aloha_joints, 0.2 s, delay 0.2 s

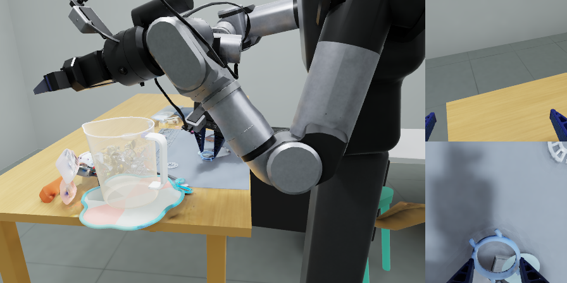R joints -84 -32 78 -107 -71 88 -67, 299 -32 22, 10 -3 -99, 95 -30 10, 41. L joints -23 12 11 -129 16 70 92, 534 221 240, 95 -14 -27, -15 -99 -2, 103. Camera 111 752 346, 21 -92 -34, -98 -22 0
[-0.397, 0.201, 0.198, -2.256, 0.283, 1.225, 1.612, 1.00, -1.463, -0.554, 1.367, -1.874, -1.234, 1.539, -1.163, 0.40]

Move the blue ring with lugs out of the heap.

[-0.397, 0.201, 0.198, -2.256, 0.283, 1.225, 1.612, 1.00, -1.512, -0.588, 1.281, -1.913, -1.369, 1.591, -1.172, 0.29]
